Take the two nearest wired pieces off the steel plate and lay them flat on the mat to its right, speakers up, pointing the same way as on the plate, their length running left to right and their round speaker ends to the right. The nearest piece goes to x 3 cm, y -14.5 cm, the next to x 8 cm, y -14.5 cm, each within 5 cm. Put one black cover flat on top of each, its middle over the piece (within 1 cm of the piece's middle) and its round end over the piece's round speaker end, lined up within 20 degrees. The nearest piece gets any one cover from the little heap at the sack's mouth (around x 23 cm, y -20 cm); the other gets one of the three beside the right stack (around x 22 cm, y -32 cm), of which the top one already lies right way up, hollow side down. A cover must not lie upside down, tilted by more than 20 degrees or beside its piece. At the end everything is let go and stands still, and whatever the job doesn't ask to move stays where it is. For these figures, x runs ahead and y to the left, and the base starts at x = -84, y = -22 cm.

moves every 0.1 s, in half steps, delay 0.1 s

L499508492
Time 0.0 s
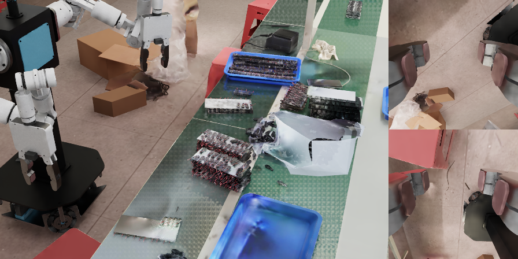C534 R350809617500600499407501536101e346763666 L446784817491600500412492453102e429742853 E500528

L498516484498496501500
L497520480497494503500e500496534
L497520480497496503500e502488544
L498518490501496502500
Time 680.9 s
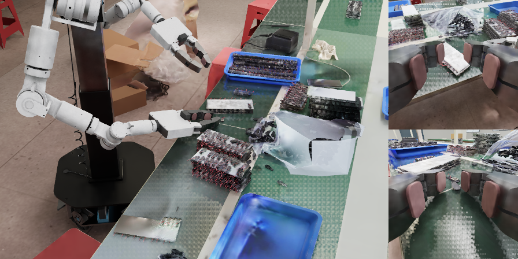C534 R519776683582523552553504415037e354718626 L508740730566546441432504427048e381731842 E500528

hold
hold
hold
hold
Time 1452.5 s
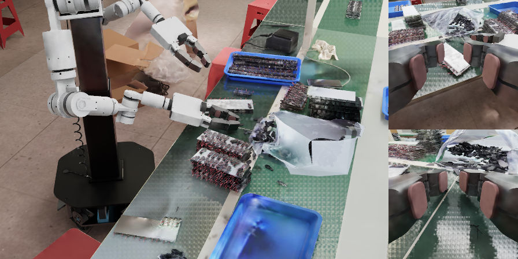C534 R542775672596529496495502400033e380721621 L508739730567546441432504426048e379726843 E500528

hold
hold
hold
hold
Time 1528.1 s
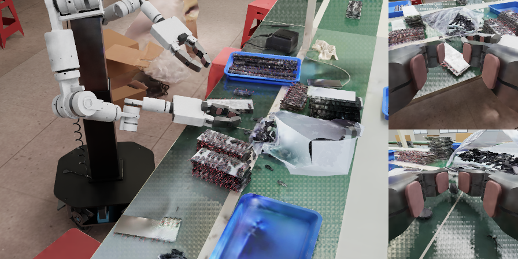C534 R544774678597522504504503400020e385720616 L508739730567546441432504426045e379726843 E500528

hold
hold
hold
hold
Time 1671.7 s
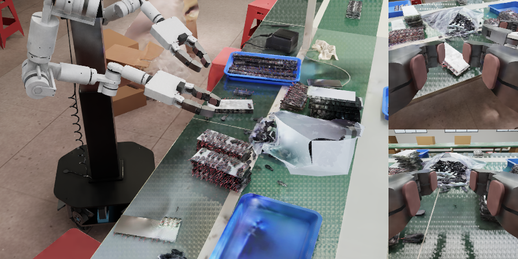C534 R518753667591524466465503407071e345711667 L508739730566546441432504426045e379726843 E500528

hold
hold
hold
hold
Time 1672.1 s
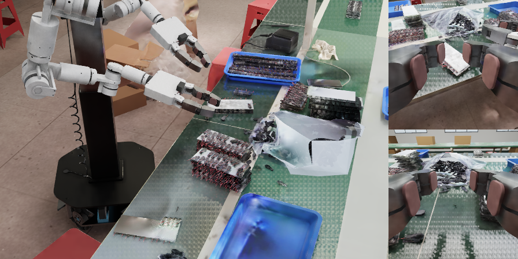C534 R518753667591524466465503407071e345711667 L508739730566546441432504426045e379726843 E500528

hold
hold
hold
hold
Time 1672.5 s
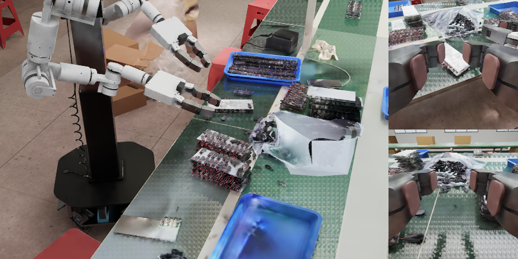C534 R518753667591524466465503407071e345711667 L508739730566546441432504426045e379726843 E500528

hold
hold
hold
hold
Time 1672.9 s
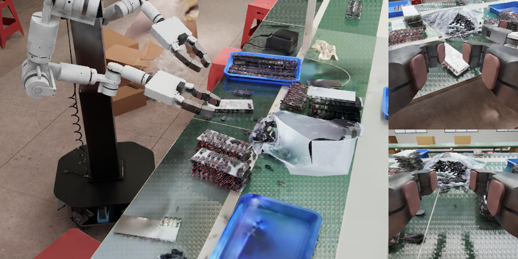C534 R518753667591524466465503407071e345711667 L508739730566546441432504426046e379726843 E500528

hold
hold
hold
hold
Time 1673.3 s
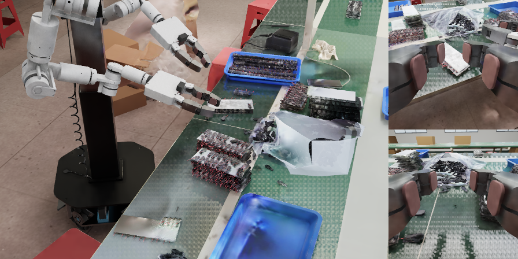C534 R518753667591524466465503407071e345711667 L508739730566546441432504426046e379726843 E500528

hold
hold
hold
hold
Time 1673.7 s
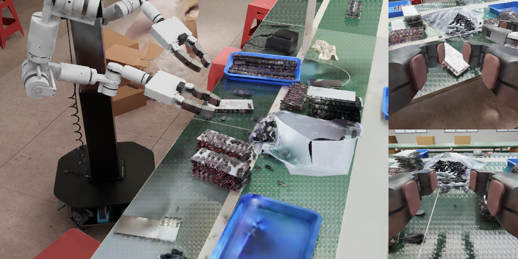C534 R518753667591524466465503407071e345711667 L508739730566546441432504426046e379726843 E500528

hold
hold
hold
hold
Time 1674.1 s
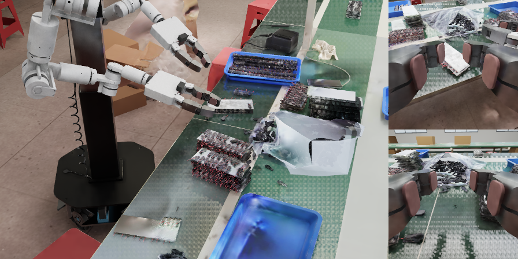C534 R518753667591524466465503407071e345711667 L508739730566546441432504426046e379726843 E500528

hold
hold
hold
hold
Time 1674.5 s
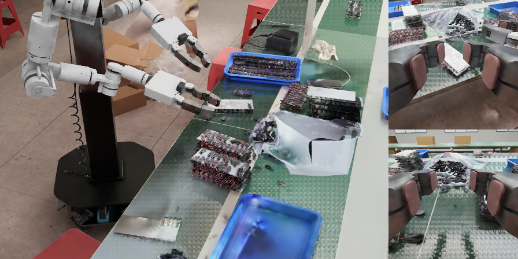C534 R518753667591524466465503407071e345711667 L508739730566546441432504426047e379726843 E500528

hold
hold
hold
hold
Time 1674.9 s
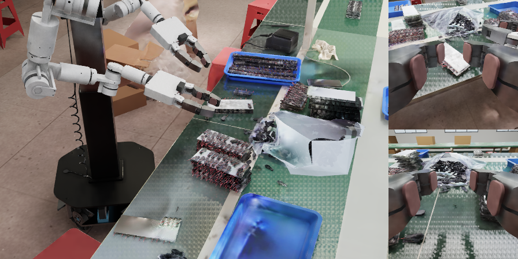C534 R518753667591524466465503407071e345711667 L508739730566546441432504426047e379726843 E500528

hold
hold
hold
hold
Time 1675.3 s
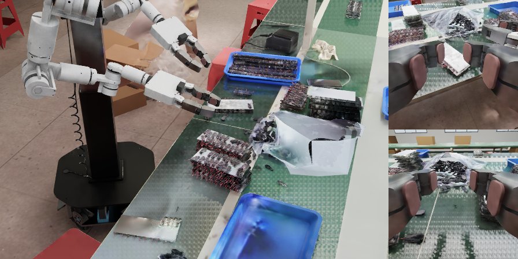C534 R518753667591524466465503407071e345711667 L508739730566546441432504426047e379726843 E500528

hold
hold
hold
hold
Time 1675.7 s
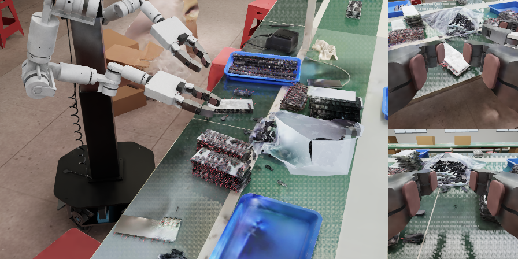C534 R518753667591524466465503407071e345711667 L508739730566546441432504426047e379726843 E500528

hold
hold
hold
hold
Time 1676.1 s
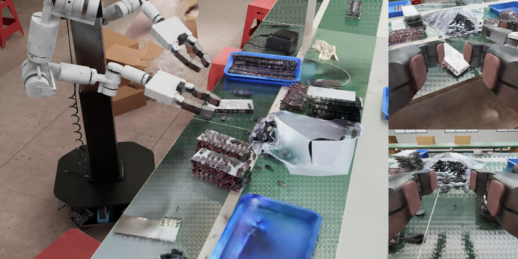C534 R518753667591524466465503407071e345711667 L508739730566546441432504426048e379726843 E500528

hold
hold
hold
hold
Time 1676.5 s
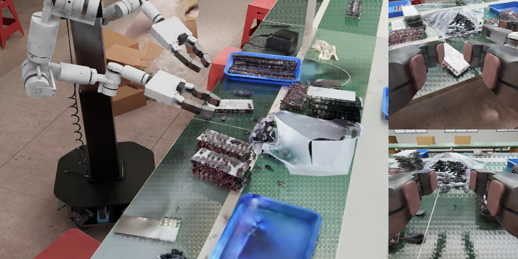C534 R518753667591524466465503407071e345711667 L508739730566546441432504426048e379726843 E500528

hold
hold
hold
hold
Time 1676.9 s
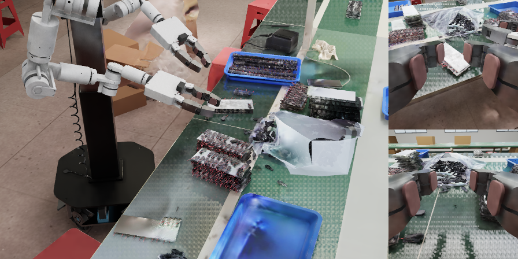C534 R518753667591524466465503407071e345711667 L508739730566546441432504426048e379726843 E500528

hold
hold
hold
hold
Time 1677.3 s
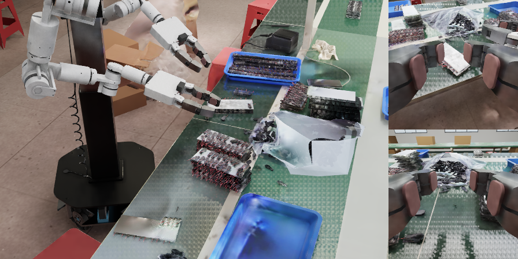C534 R518753667591524466465503407071e345711667 L508739730566546441432504426047e379726843 E500528

hold
hold
hold
hold
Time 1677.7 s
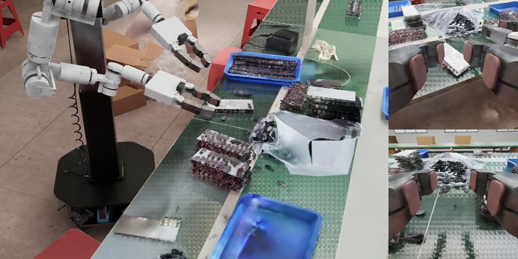C534 R518753667591524466465503407071e345711667 L508739730566546441432504426047e379726843 E500528

hold
hold
hold
hold
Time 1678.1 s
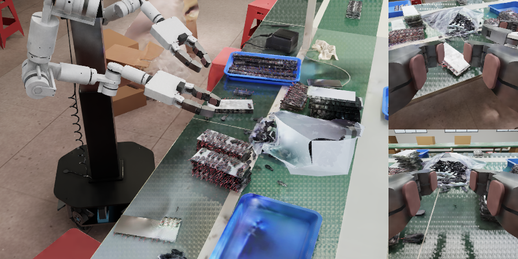C534 R518753667591524466465503407071e345711667 L508739730566546441432504426047e379726843 E500528

hold
hold
hold
hold
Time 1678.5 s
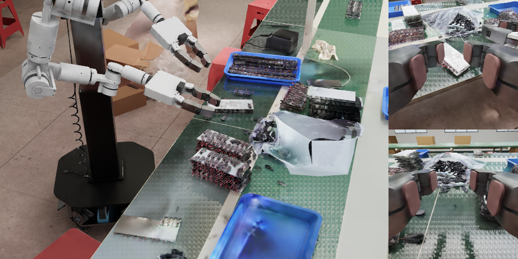C534 R518753667591524466465503407071e345711667 L508739730566546441432504426047e379726843 E500528

hold
hold
hold
hold
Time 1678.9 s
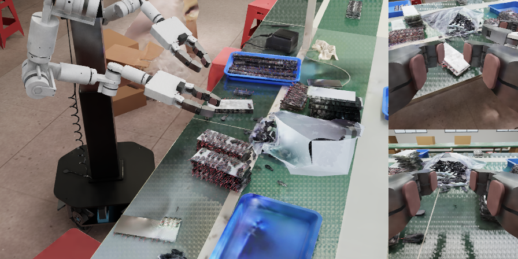C534 R518753667591524466465503407071e345711667 L508739730566546441432504426048e379726843 E500528

hold
hold
hold
hold
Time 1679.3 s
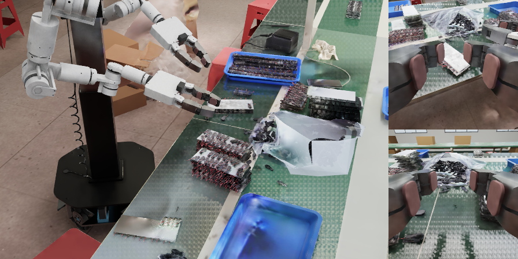C534 R518753667591524466465503407071e345711667 L508739730566546441432504426046e379726843 E500528

hold
hold
hold
hold
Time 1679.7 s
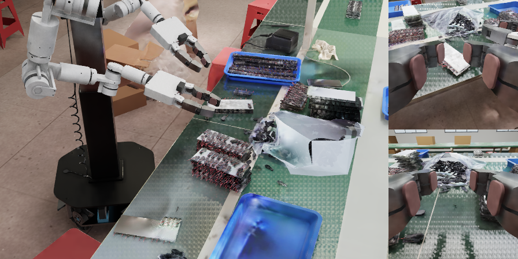C534 R518753667591524466465503407071e345711667 L508739730566546441432504426046e379726843 E500528

hold
hold
hold
hold
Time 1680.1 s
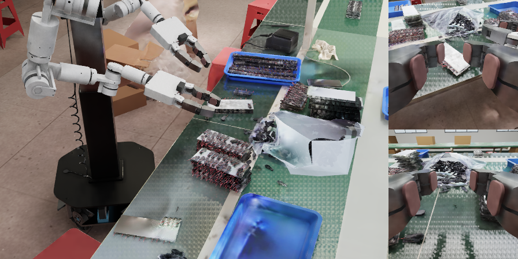C534 R518753667591524466465503407071e345711667 L508739730566546441432504426046e379726843 E500528

hold
hold
hold
hold
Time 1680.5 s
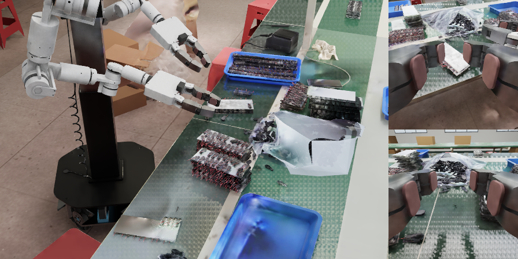C534 R518753667591524466465503407071e345711667 L508739730566546441432504426045e379726843 E500528

hold
hold
hold
hold
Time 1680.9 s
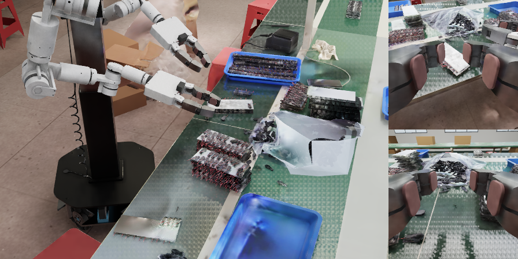C534 R518753667591524466465503407071e345711667 L508739730566546441432504426045e379726843 E500528

hold
hold
hold
hold
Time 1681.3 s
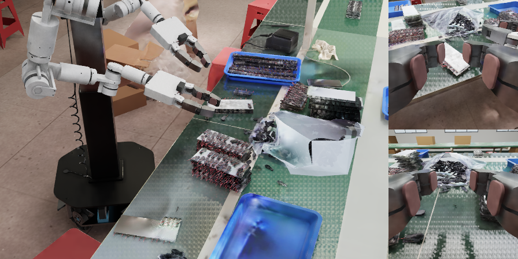C534 R518753667591524466465503407071e345711667 L508739730566546441432504426045e379726843 E500528

hold
hold
hold
hold
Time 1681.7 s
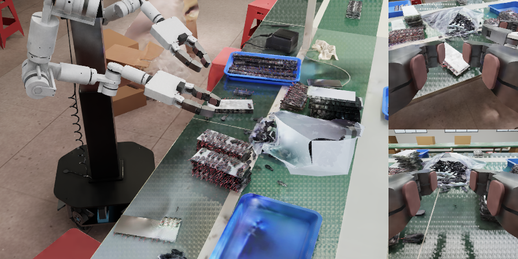C534 R518753667591524466465503407071e345711667 L508739730566546441432504426045e379726843 E500528

hold
hold
hold
hold
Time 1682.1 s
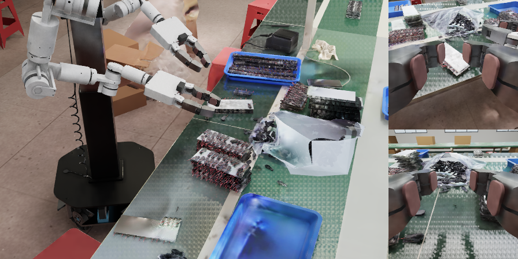C534 R518753667591524466465503407071e345711667 L508739730566546441432504426044e379726843 E500528

hold
hold
hold
hold
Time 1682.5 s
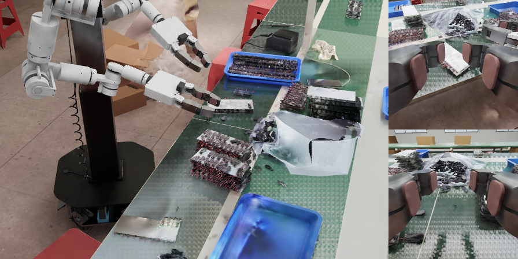C534 R518753667591524466465503407071e345711667 L508739730566546441432504426046e379726843 E500528

hold
hold
hold
hold
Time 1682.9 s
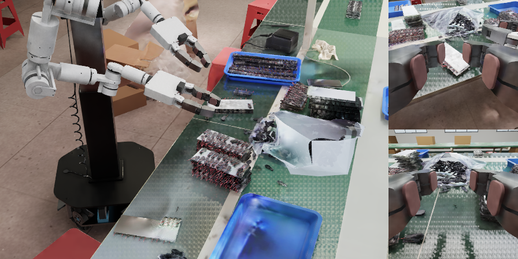C534 R518753667591524466465503407071e345711667 L508739730566546441432504426046e379726843 E500528

hold
hold
hold
hold
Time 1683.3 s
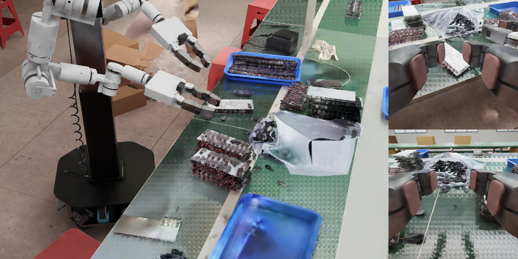C534 R518753667591524466465503407071e345711667 L508739730566546441432504426046e379726843 E500528

hold
hold
hold
hold
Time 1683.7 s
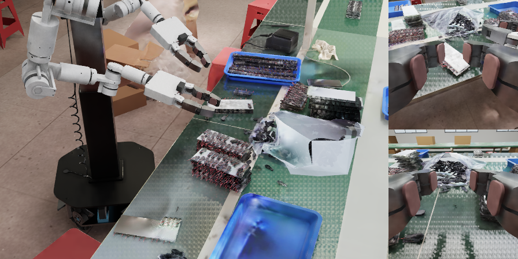C534 R518753667591524466465503407071e345711667 L508739730566546441432504426047e379726843 E500528

hold
hold
hold
hold
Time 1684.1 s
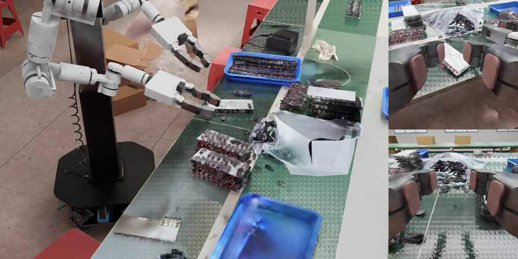C534 R518753667591524466465503407071e345711667 L508739730566546441432504426047e379726843 E500528

hold
hold
hold
hold
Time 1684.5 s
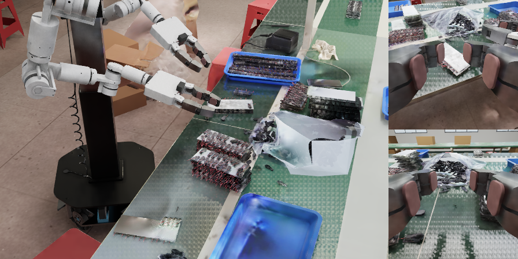C534 R518753667591524466465503407071e345711667 L508739730566546441432504426047e379726843 E500528

hold
hold
hold
hold
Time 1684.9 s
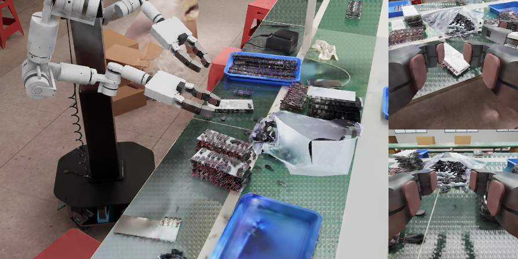C534 R518753667591524466465503407071e345711667 L508739730566546441432504426048e379726843 E500528

hold
hold
hold
hold
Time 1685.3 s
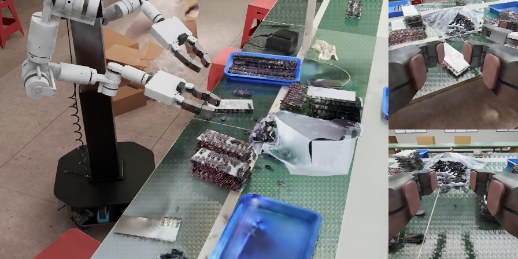C534 R518753667591524466465503407071e345711667 L508739730566546441432504426048e379726843 E500528

hold
hold
hold
hold
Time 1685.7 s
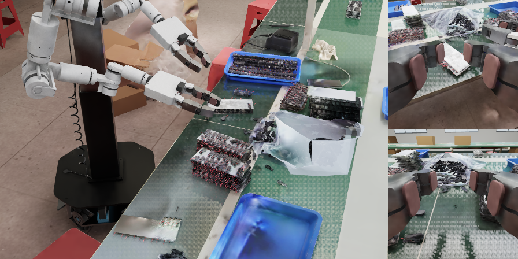C534 R518753667591524466465503407071e345711667 L508739730566546441432504426048e379726843 E500528

hold
hold
hold
hold
